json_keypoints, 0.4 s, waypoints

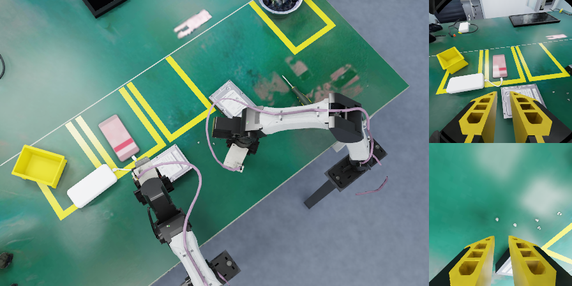R 268 -21 57, 8 5 -100, 83 55 9, 21. L 344 272 170, 85 -9 -53, -11 -99 0, 20. Camera -20 297 1413, 24 -18 -95, -60 -80 0
{"right": {"points": [258.1, -27.2, 176.0, 250.5, -32.4, 54.6, 284.6, -9.7, 58.5]}, "left": {"points": [242.8, 283.0, 233.5, 342.0, 251.8, 170.3, 346.5, 291.7, 170.5]}}

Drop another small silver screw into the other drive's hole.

{"right": {"points": [257.7, -15.7, 161.4, 248.8, -25.9, 40.5, 280.5, -1.7, 42.7]}, "left": {"points": [243.1, 283.6, 236.0, 342.9, 252.9, 173.4, 347.2, 293.1, 173.6]}}
